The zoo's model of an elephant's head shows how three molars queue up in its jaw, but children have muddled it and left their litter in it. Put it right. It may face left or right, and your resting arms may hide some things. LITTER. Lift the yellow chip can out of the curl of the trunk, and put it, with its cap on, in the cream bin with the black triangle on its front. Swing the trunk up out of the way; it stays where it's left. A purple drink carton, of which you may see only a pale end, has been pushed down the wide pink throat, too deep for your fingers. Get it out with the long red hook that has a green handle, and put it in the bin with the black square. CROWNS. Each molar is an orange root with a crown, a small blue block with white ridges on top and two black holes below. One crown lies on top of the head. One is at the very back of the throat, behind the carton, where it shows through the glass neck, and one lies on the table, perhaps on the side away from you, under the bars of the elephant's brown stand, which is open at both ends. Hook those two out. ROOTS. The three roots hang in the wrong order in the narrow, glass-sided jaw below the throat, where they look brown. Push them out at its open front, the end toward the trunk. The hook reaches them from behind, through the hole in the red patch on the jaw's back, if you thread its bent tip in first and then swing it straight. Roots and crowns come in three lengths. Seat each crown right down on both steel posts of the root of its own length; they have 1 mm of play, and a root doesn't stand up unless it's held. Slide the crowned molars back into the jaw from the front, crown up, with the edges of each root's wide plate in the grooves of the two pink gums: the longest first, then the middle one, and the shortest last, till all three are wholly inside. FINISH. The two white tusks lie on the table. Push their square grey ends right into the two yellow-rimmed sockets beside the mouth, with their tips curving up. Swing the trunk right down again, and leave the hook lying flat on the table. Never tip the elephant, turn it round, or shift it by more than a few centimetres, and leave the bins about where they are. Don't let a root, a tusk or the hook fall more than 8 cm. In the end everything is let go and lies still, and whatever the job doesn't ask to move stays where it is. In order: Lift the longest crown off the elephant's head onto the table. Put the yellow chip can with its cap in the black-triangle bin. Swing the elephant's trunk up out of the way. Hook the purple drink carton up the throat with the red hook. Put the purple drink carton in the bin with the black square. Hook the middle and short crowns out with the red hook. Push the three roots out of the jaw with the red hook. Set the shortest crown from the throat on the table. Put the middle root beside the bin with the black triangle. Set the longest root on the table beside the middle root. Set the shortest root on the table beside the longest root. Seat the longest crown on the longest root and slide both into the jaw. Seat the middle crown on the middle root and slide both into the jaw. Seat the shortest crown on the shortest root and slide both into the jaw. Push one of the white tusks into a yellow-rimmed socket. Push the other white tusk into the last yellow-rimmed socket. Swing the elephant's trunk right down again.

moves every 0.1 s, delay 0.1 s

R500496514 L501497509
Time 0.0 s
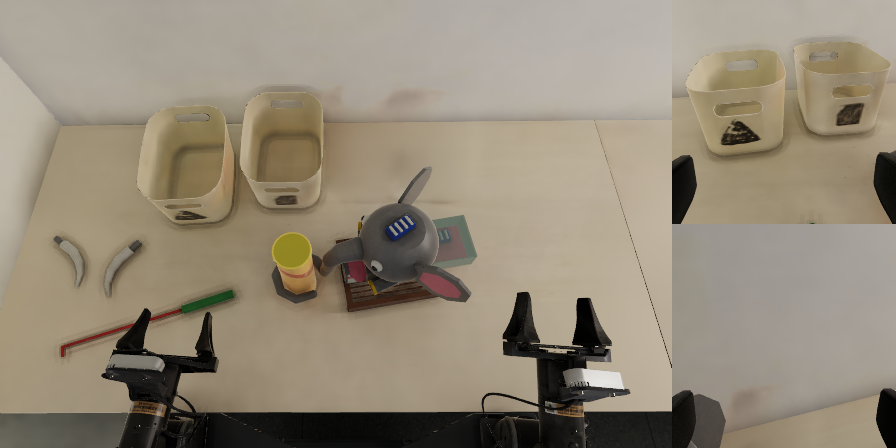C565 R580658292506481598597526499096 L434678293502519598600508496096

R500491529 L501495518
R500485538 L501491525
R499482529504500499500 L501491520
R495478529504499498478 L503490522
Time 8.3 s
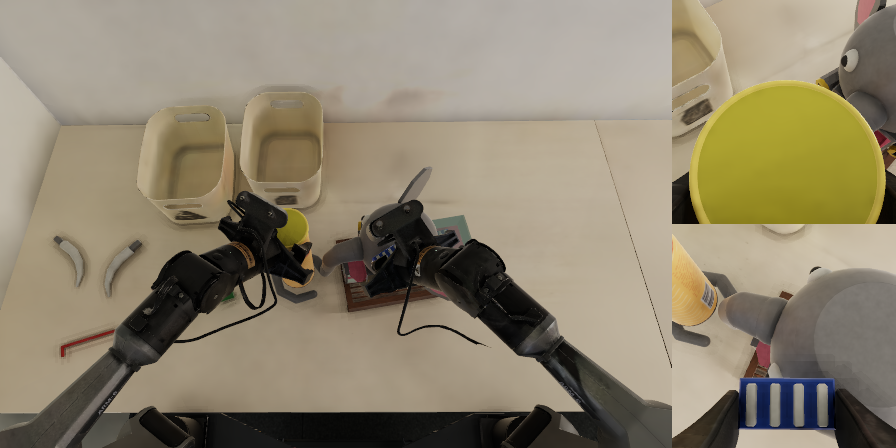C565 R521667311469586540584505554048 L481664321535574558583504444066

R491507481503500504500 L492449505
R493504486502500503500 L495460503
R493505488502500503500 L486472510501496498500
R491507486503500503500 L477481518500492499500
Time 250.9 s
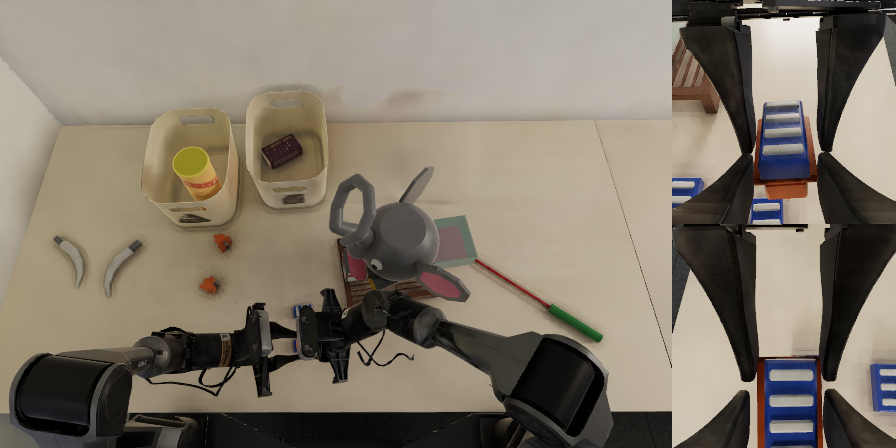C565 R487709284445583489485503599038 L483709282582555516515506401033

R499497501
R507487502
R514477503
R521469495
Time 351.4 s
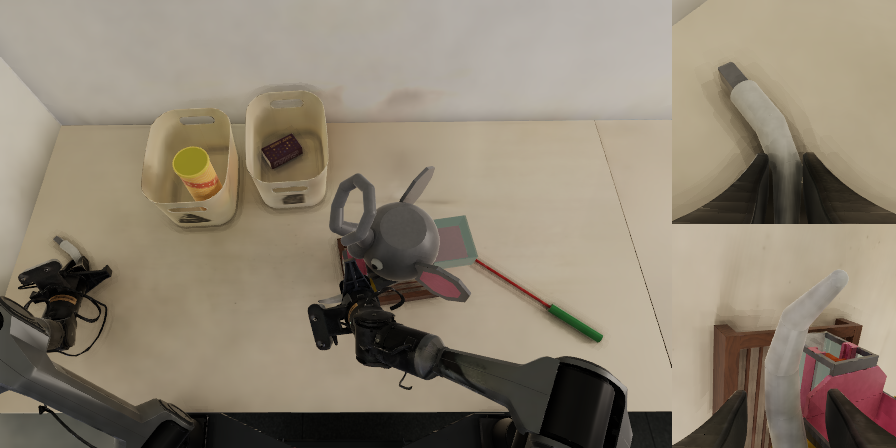C565 R507702307491585552477448582042 L354727334470552580593498536017

L500500500500500500491
L500500500500500500491
hold
R500488491 L504480498499501502490
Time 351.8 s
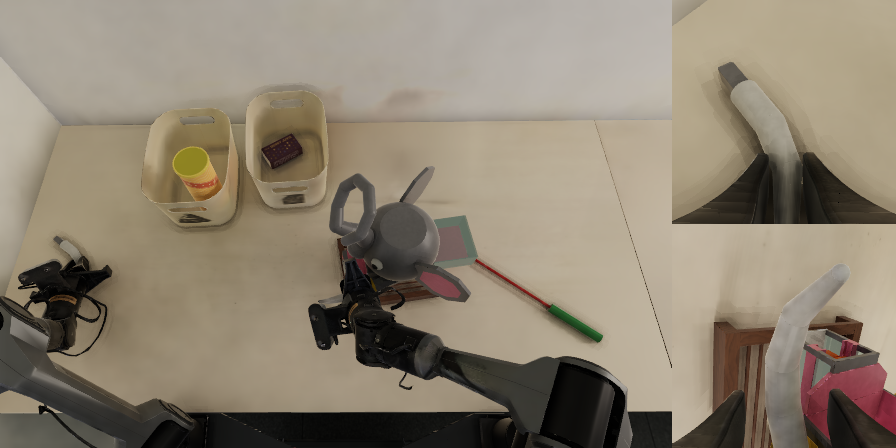C565 R508702307492585552477448582042 L354727334470552580593498536017

R501476483 L509461496499503504490
R509471475499499503518 L519461494497507507490
R515473471499498505518 L528472492496510509490
R519480472498497505508 L530485491495511509490
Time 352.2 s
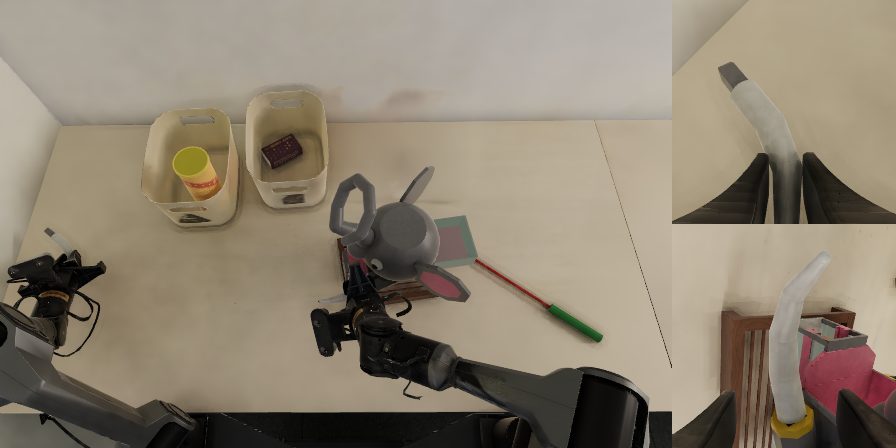C565 R510695302491585552478447582056 L356716333470551581594504532017

R525490471498497504500 L530491491495511510490
R529496470497497505500 L530491491495511511490
R531498468497497505500 L531490491495511511490
R522499476498497504500 L524493493496509508490
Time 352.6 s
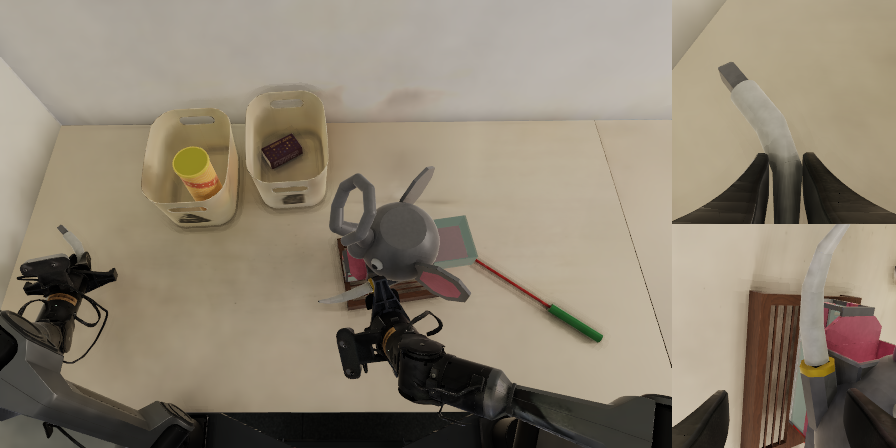C565 R518690293485585551479447582060 L365712331474551582596516521017

R522503477498497505500 L524494493497509508490
R526507475498497506500 L526495492496510509490
R531510472497496506500 L531494490496511511490
R521508479497497506500 L524496493497509508490
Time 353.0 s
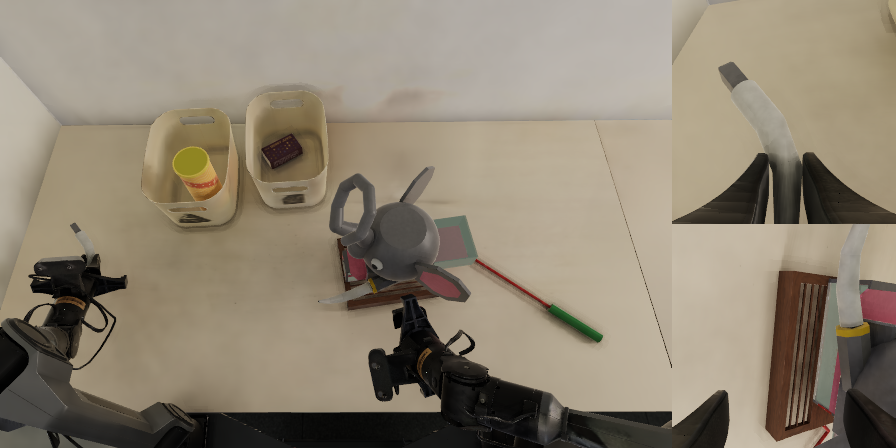C565 R528690286480584550479447582060 L373709329477551583596526511017

R508504487498498504500 L529496491497511510490
R499502493499498503500 L536494490497513512490
R497501496 L532495491498512510490
R497501497 L535495491498513511490
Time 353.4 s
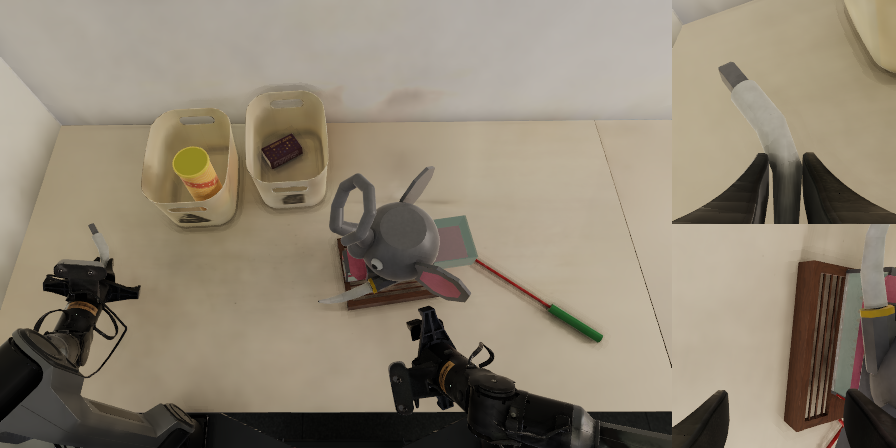C565 R533691282476584548480447582060 L382707326480552583593538498017

R497501497 L538495490499515512490
R496501497 L532496492499513510490
R497501498 L534497493499514511490
R497501498 L539497492500516512490
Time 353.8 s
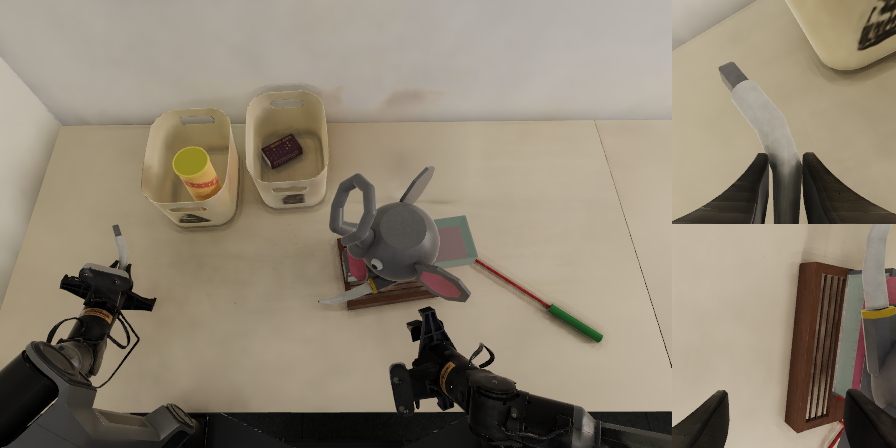C565 R533691282476584548479447582060 L392706323486551585586549485017

R498500499 L544498492500519514490
L545498494501520514490
L544498497501521514490
L542499499502521514490
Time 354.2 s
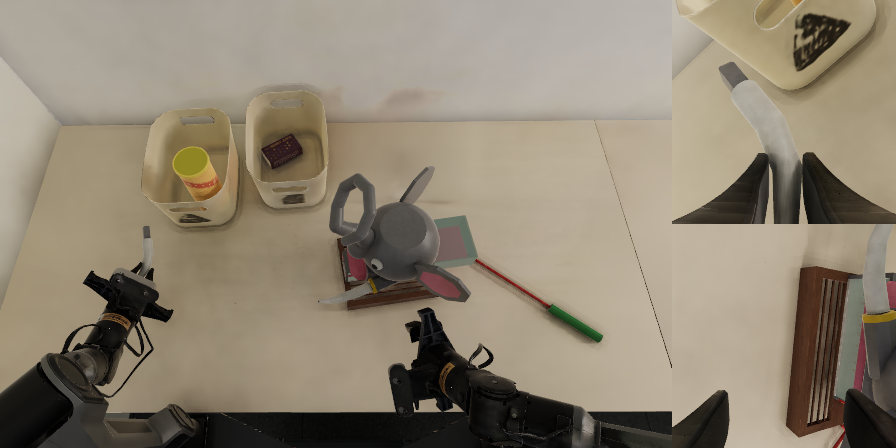C565 R532691281475584548480447582060 L405705321496550587573561469017

L539499503503521513490
L538499506504522513490
L536499510505522512490
L535500513505521512490
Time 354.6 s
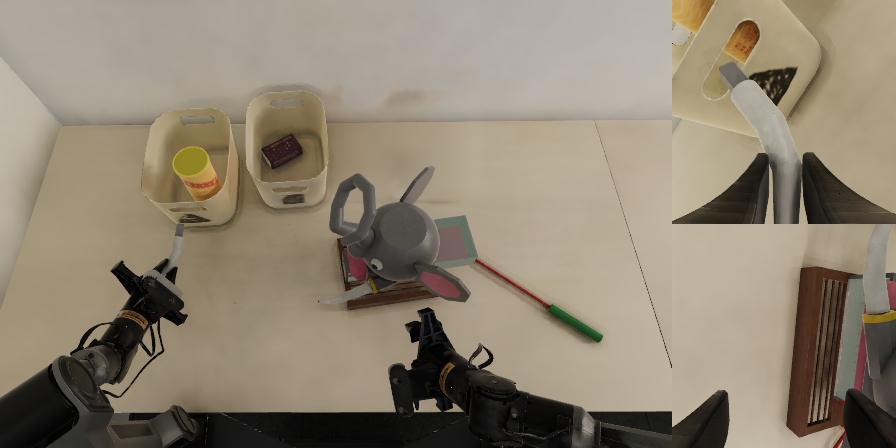C565 R532691281475584548480447582060 L418704322509547588553573456017

L533500516505521511490
L531500518506521511490
L530500520507520511490
L532500519507521511490
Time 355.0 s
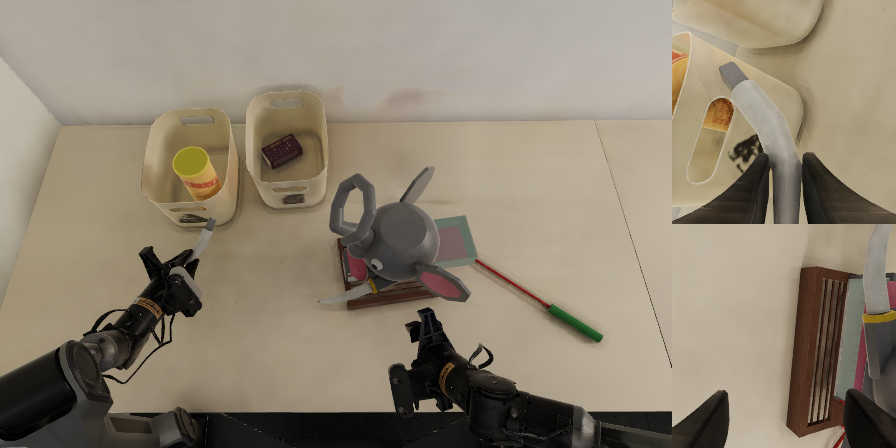C565 R532691281475584548480447583060 L428704328524544587531581451017

L533501519507521511490
L533501519508520511490
L534501517508521511490
L535501516509521510490
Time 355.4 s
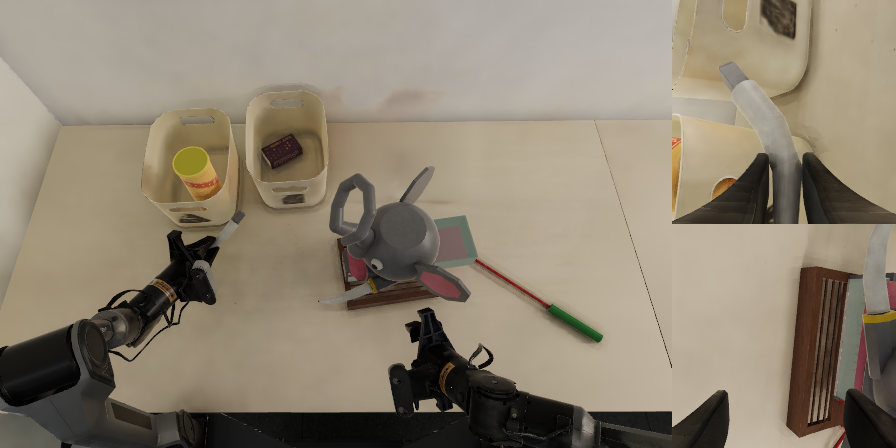C565 R532691281475584548480447583060 L438704334538540583508588454017

L536501514509520510490
L537502513510520510490
L537502511511520510490
L537502510511520510490
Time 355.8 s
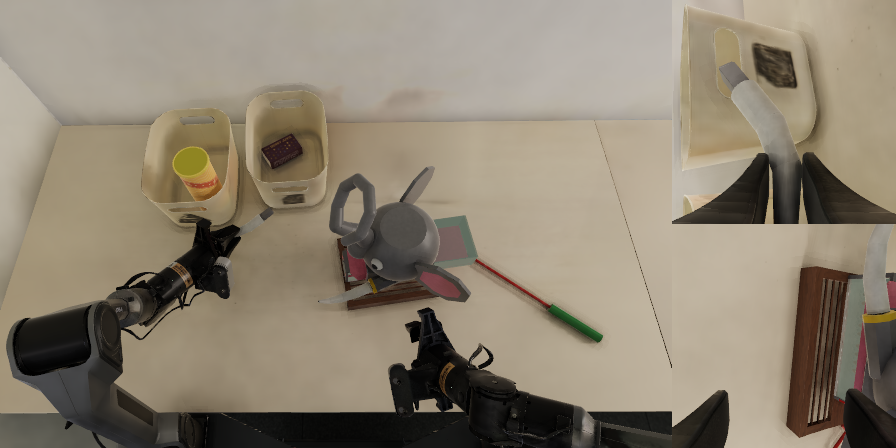C565 R532691281475584548480447583060 L450705339552537577487593464017

L538501509511520510490
L538501507512519510490
L538502505512519510490
L538502503512519509490
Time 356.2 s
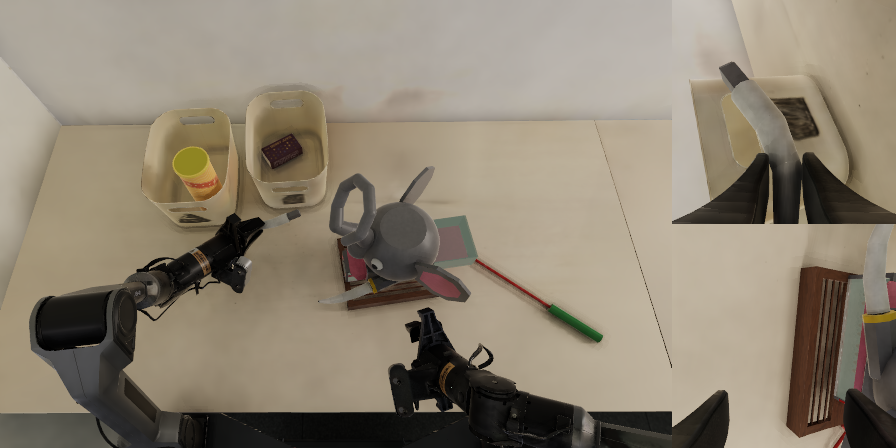C565 R532691281475584548480447583060 L461705343563534569470594482017

L538502502513519509490
L538502500513519509490
L526502499509513506490
L523502497508512505490
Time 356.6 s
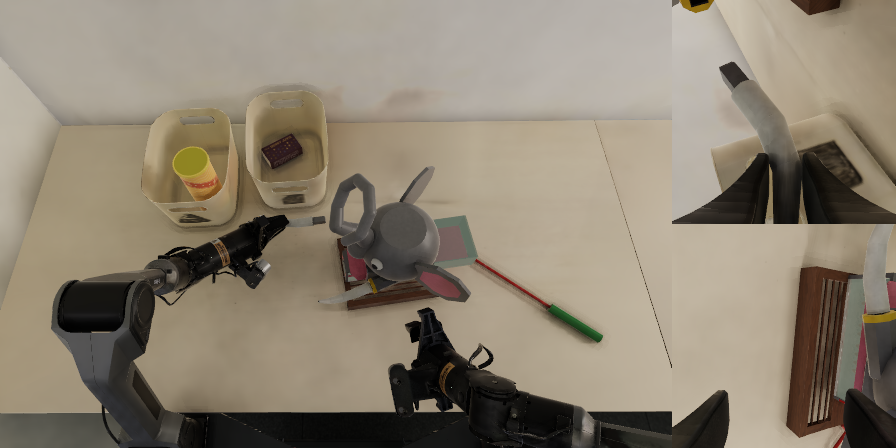C565 R532691281475584548480447583060 L473705344573532560458591503017

L522502497508511504490
L523501497508511504490
L517501497505508503490
L514501497503505501490
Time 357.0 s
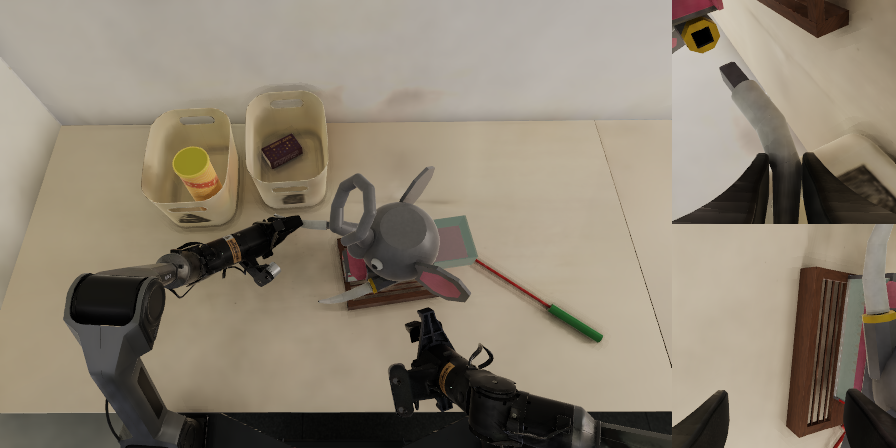C565 R532691281475584548480447582060 L480705344578530554455588516017

L512502497501503501490
L512502497
L510502499
L508502500
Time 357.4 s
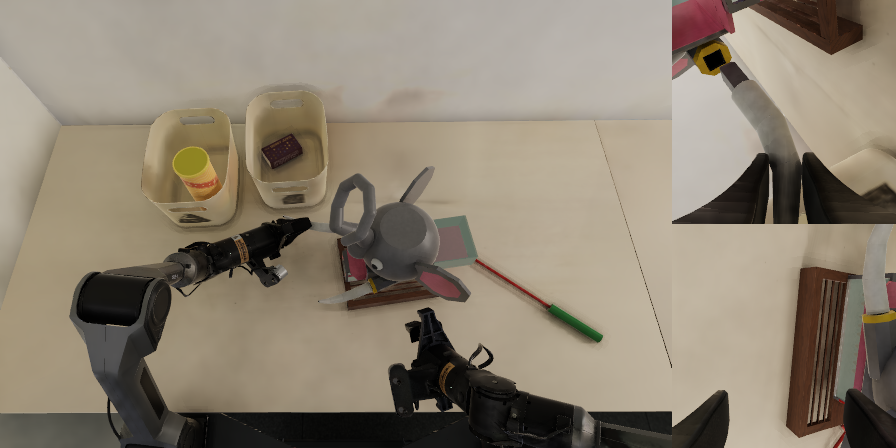C565 R532691281475584548480447582060 L484704343580530552455587521017

L508502501
L508502501
L505502501
L502502501
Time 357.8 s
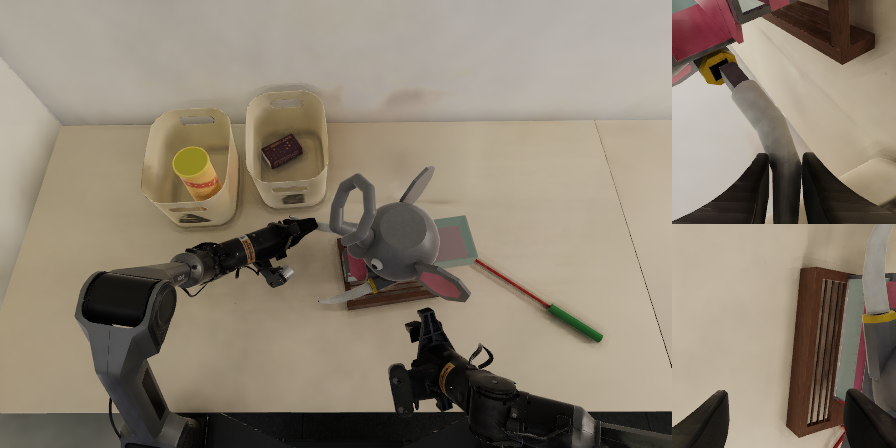C565 R532691281475584548480447582060 L487704343580530551455587521017

L500503501
L499502501
L499502501
L499502501
L499502501
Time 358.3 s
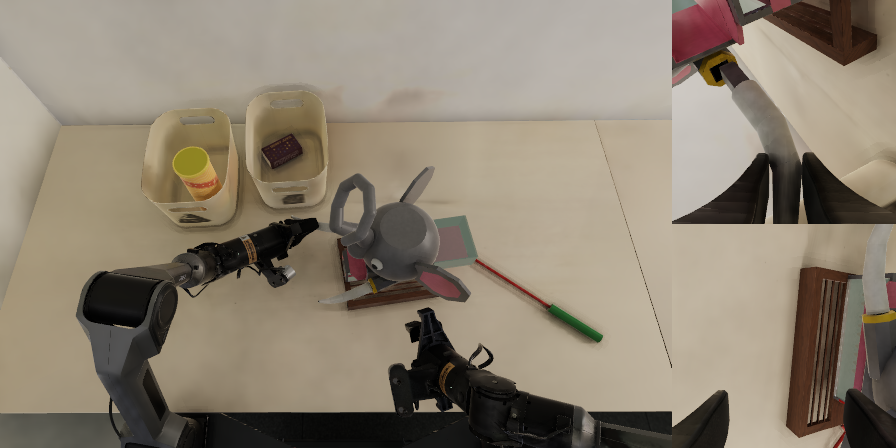C565 R532691281475584548480447582060 L487704343580530552454587520017

hold
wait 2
L501500502496500497490
L501499504493500495490
L503499503494500496490
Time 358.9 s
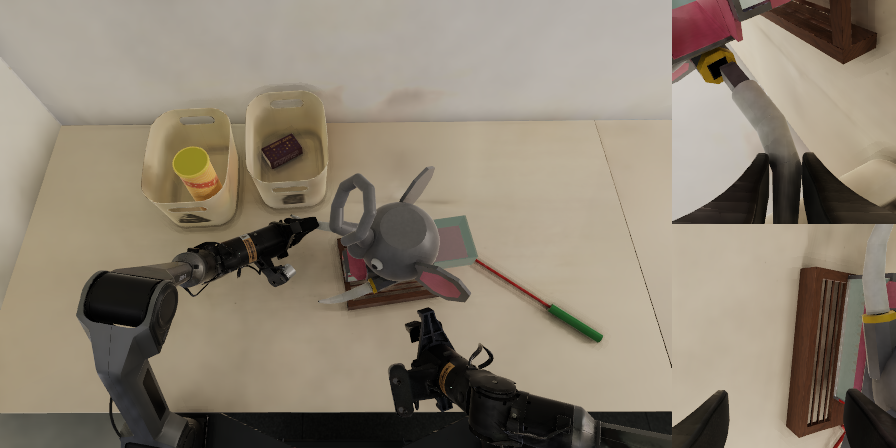C565 R532691281475584548480447582060 L488704344580530552455588518017

L504499500496500498490
L502500499
L501501499
hold
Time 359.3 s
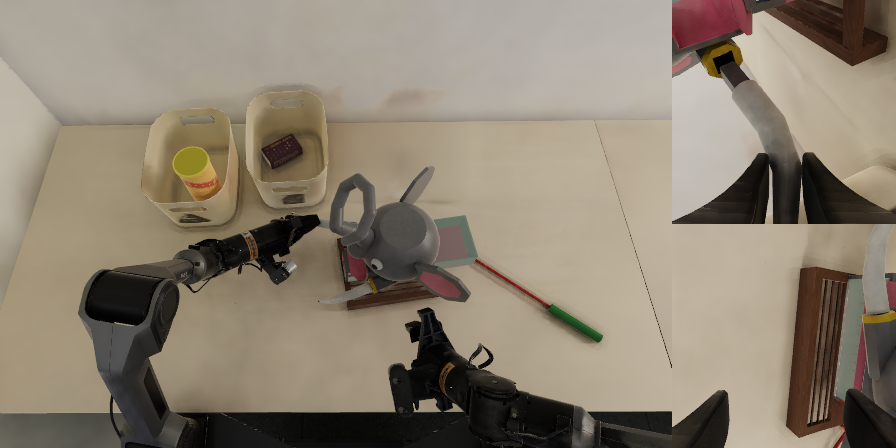C565 R532691281475584548480447582060 L488704344580530551457589514017

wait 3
L502500498
L502500498
L502500498
L502500498
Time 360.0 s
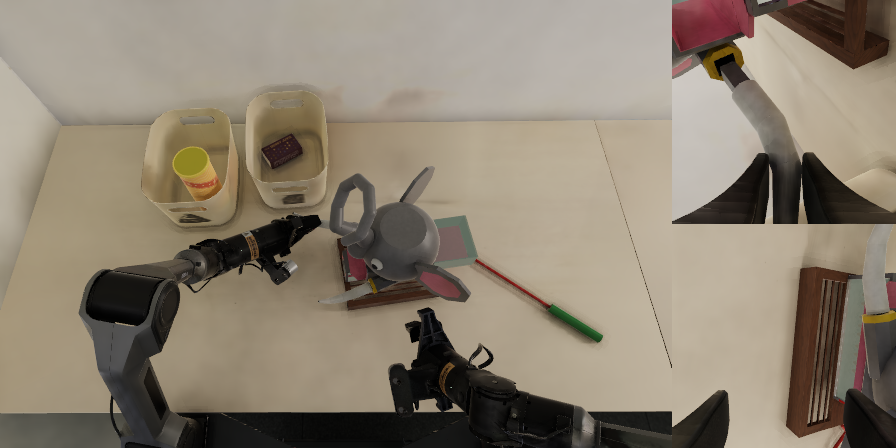C565 R532691281475584548480447582060 L489704344581530551458590514017

hold
hold
hold
hold
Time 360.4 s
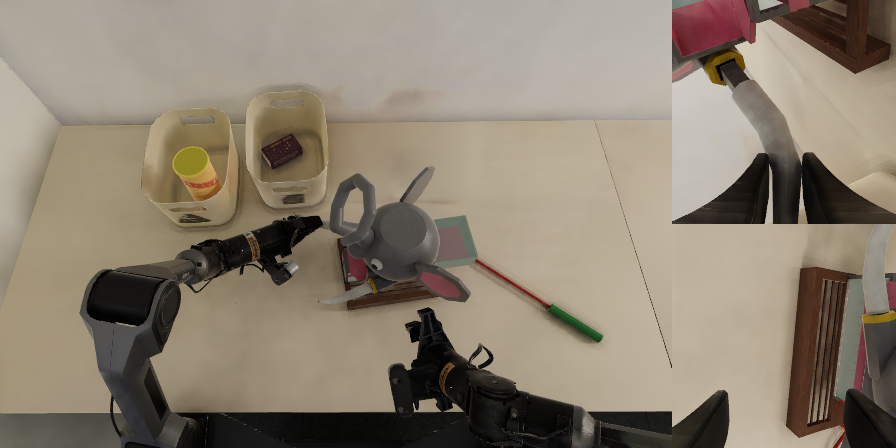C565 R532691281475584548480447582060 L489704344581530550458589514017

L501499500
L503499499
L505499499
L506498499
L507497499
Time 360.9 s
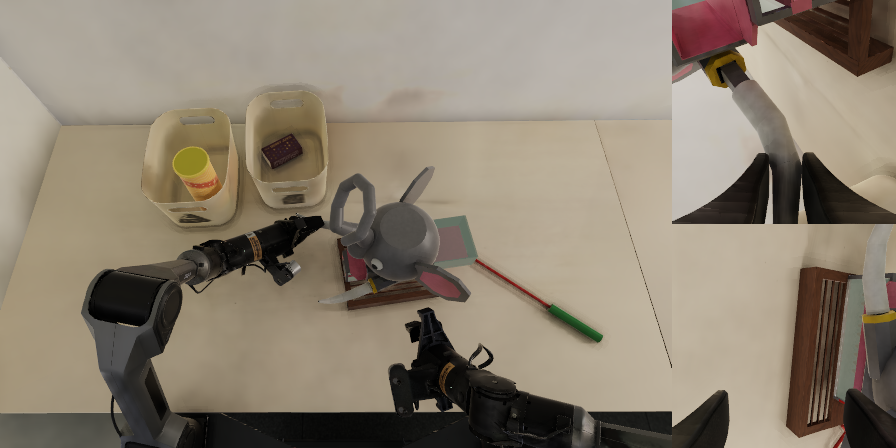C565 R532691281475584548480447582060 L490704344581531551458590514017

L508497498
L507497498
L508497498
L509497497
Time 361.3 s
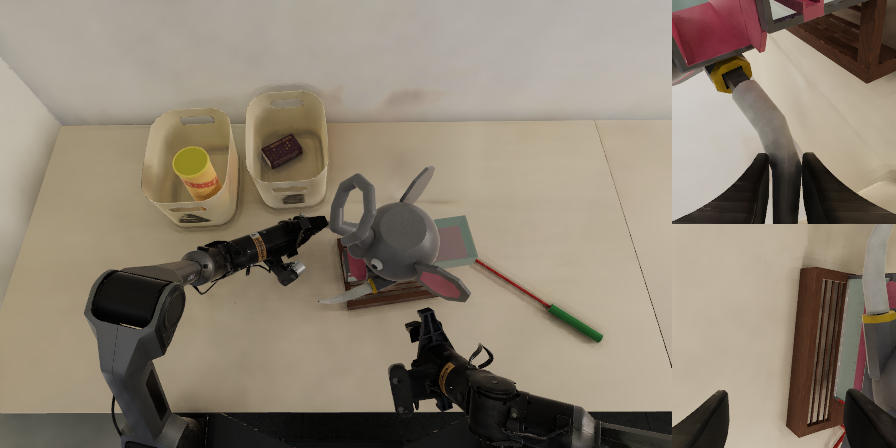C565 R532691281475584548480447582060 L492704343580531551458590513017

L508497497
L508497497
L508496497
L508496497
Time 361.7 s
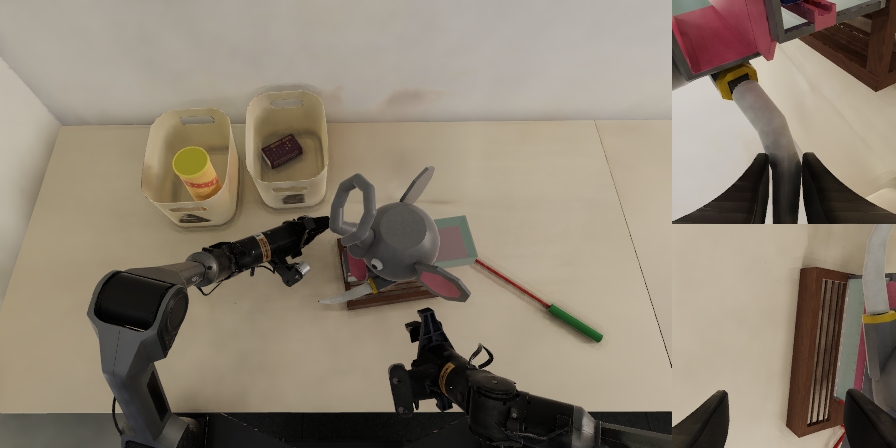C565 R532691281474584548480447582060 L495704343580531551458590512017

L509496496
L510495496
L509495496
L507496496
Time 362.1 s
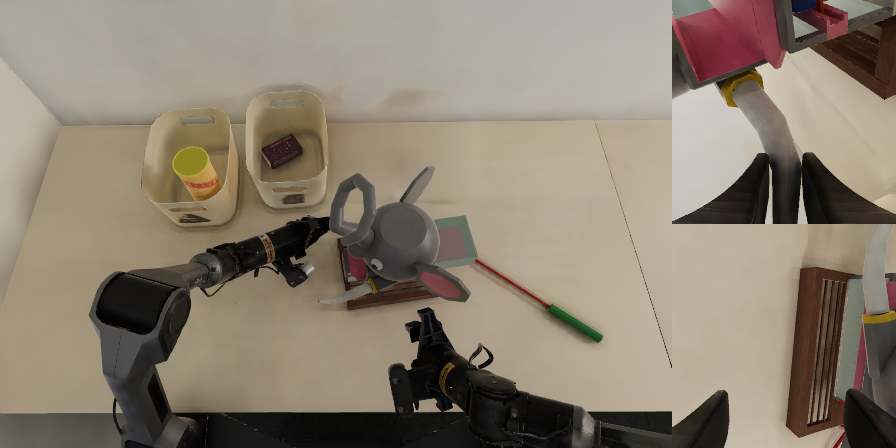C565 R532691281474584548480447582060 L496703343580531552457589512017

L507496496
L506496496
L506496496
L507497496
L506497496
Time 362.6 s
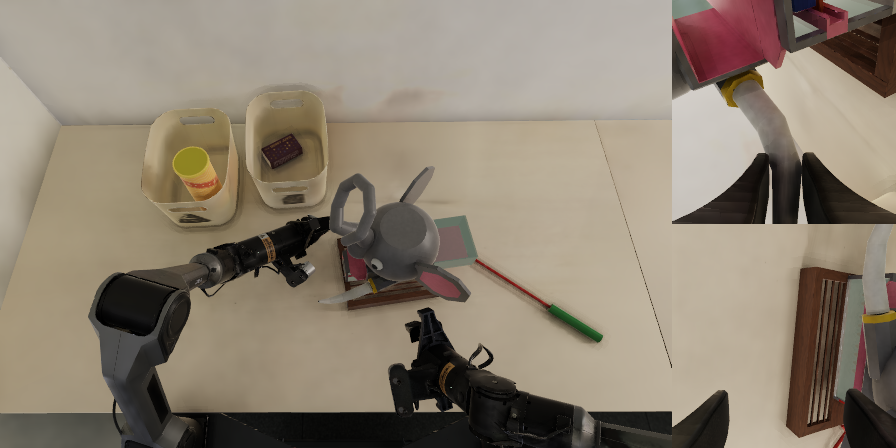C565 R532691281474584548480447582060 L496703343579532552456589513017

L506497497
L506497497
L506497496
L506497497
L503498498500501499490
L501499500500500500490
L501499500500500500526
L502499500500500500526
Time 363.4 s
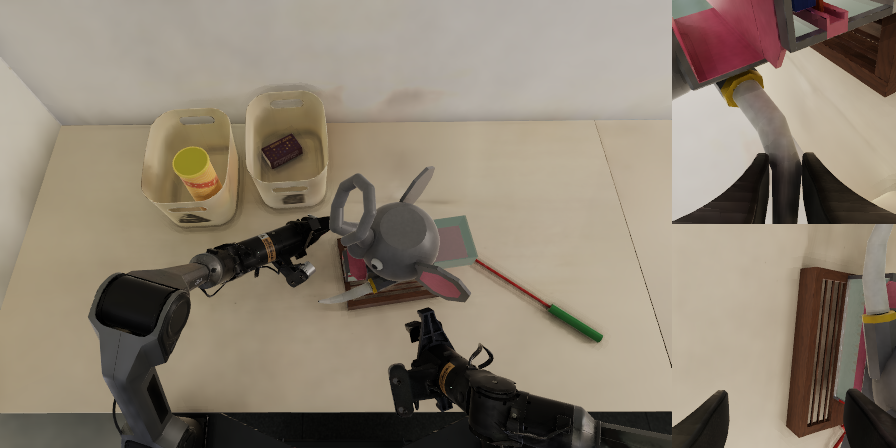C565 R532691281474584548480447582060 L496703343579532552456589513021

L501499500500500500517
L497499503
L495499504
L495499504
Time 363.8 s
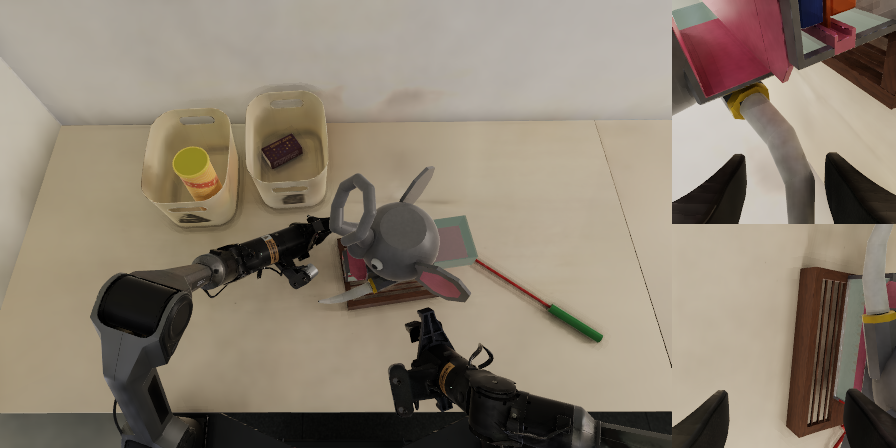C565 R532691281474584548480447582060 L498703342580532551456589513041

L495499504
L485495496
L473490487
L477492486
L481486478500502498500
L482478472501503497500
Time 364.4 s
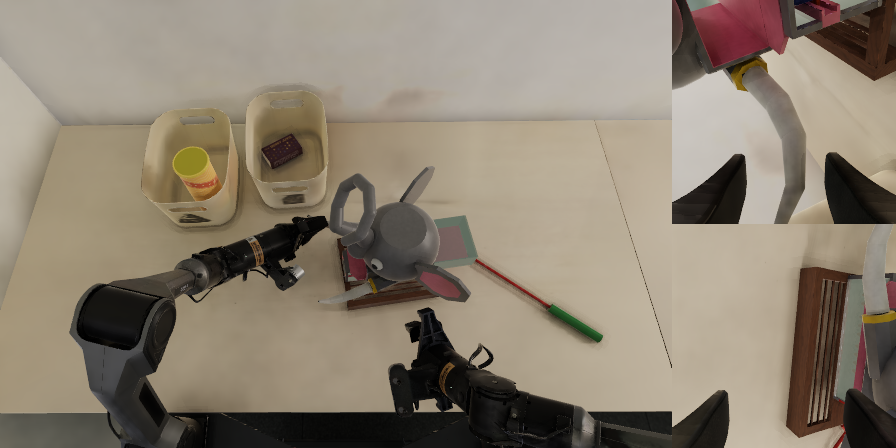C565 R532691281474584548480447583060 L491700340579532553456589513041

L488463464501504494500
L494453462502504492500
L498446462502503490500
L499445462501503490500
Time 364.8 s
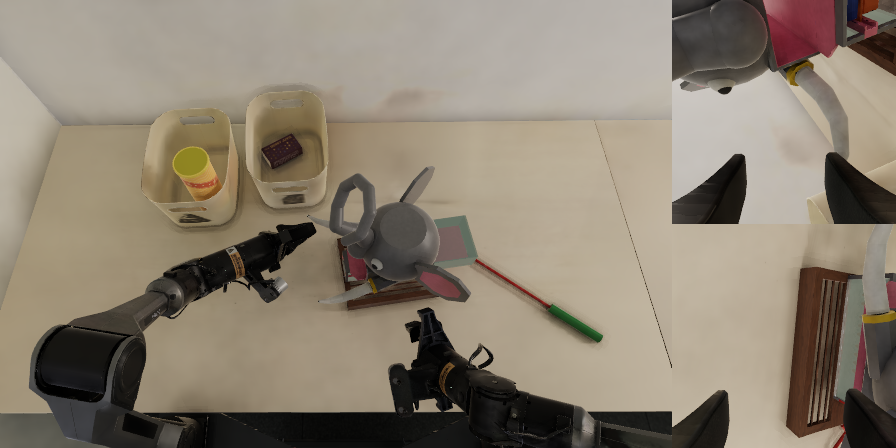C565 R532691281474584548480447583060 L486686330581525553462591517041

L499443466500502491500
L500443471499501492500
L504442480498500493500
L506442489497499494500
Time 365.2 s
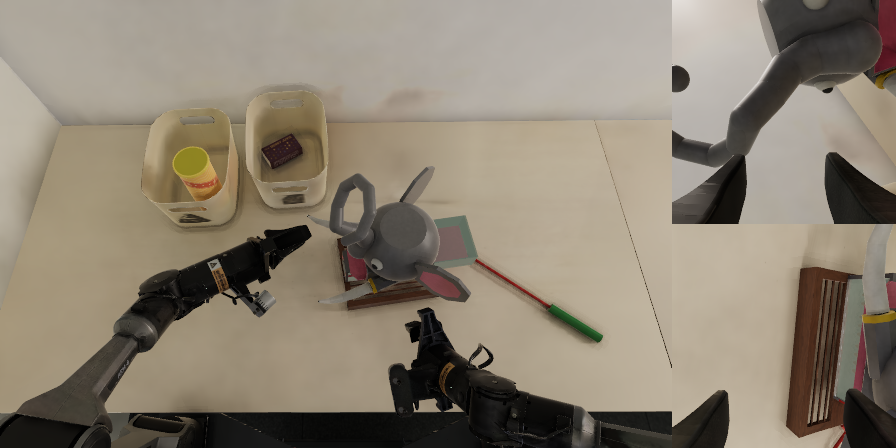C565 R532691281474584548480447583060 L487664320584514552472594520041

L518444498497501496500
L528447502496503497500
L530465504496504500500
L525481504497503501500
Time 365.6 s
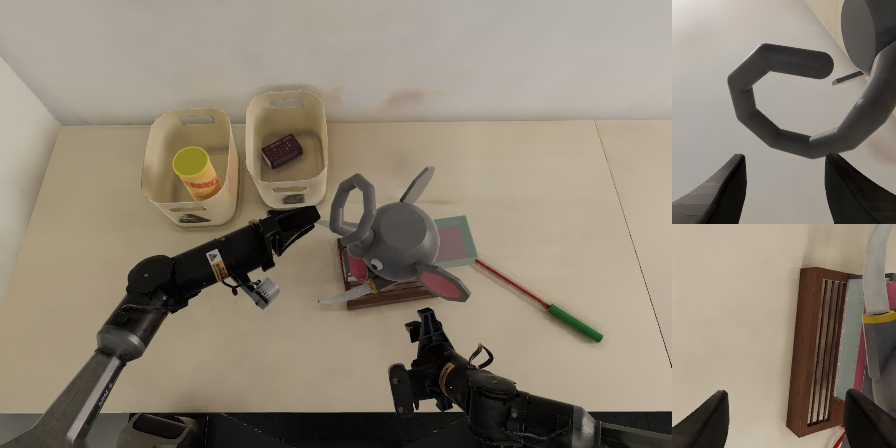C565 R532691281474584548480447583060 L493644319586509550478596520041

L520496504497503502500
L517503505497502502500
L514504505497502502500
L512503505498502502500
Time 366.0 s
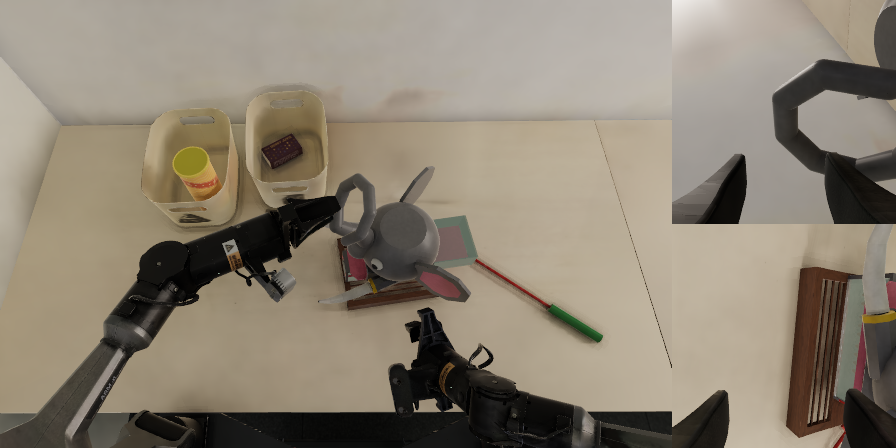C565 R532691281474584548480447583060 L500639319588510546479596519041

L511503505498501502500
L510503504498501502500
L510504505
L509504505498501502500
